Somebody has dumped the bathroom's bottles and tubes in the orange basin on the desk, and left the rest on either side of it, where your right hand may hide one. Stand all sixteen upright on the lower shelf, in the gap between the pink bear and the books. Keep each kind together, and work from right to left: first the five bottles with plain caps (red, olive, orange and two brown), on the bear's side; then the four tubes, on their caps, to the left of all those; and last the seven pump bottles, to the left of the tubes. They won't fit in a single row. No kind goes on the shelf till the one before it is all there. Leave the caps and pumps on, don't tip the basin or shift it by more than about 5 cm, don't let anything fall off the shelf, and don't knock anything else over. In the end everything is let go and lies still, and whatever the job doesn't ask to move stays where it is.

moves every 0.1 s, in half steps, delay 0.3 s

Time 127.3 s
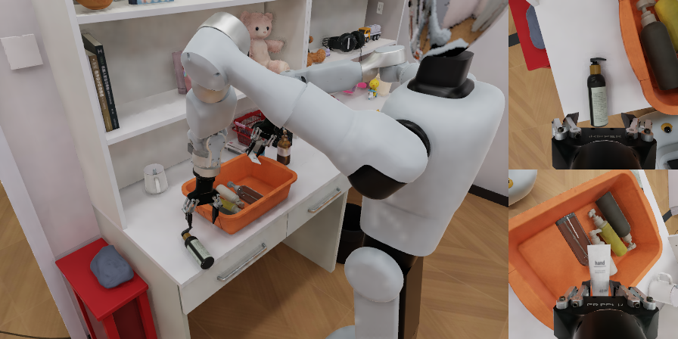C533 R497671541448583480416446492031e623590550 L459684454488599493585514551074e482541401

R488460510478526521490
R489462512480526519490
R489462509480524519490
R488460508478524521490
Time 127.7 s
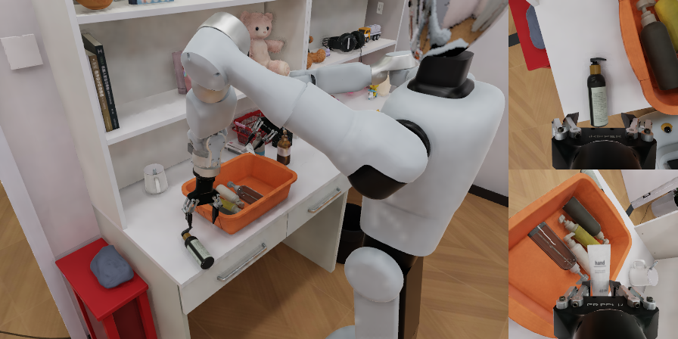C533 R494663543433571479426435517031e632593549 L459684454488599493585514551074e482541401

R489462509477526519490
R489462509478526518490
R489460509480524519490
R489460509478524521490
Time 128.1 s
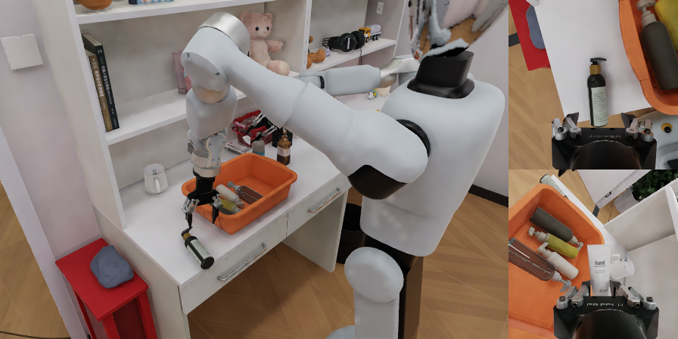C533 R491655545420557482441430541031e640596548 L459684454488599493585514551074e482541401

R491462510477526519490e525524490
R491462510478526518490
R489460509478524518490
R489460509478524518490
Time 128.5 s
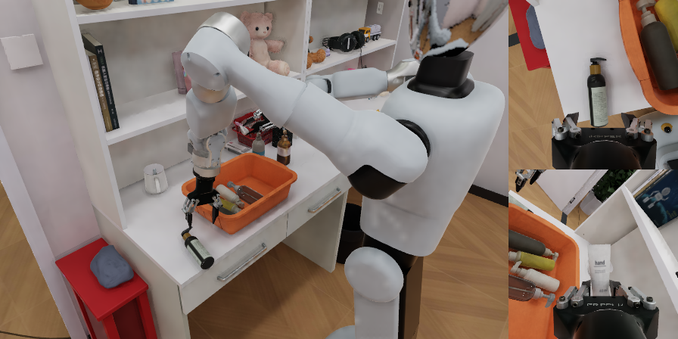C533 R489646548410543490461432561031e645598546 L459684454488599493585514551074e482541401

R489460509478526518490
R490460508478524518490
R489460506478524518490
R491460510478526518490
